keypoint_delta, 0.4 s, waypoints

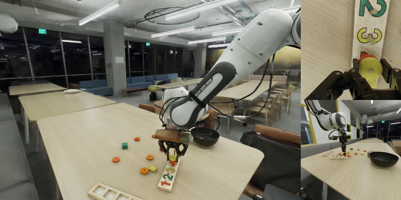R 104 439 607, 2 100 -1, -95 2 32, 37. Camera 482, 0 24 97, 100 1 0

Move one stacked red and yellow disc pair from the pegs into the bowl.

R500447499466501512534500488
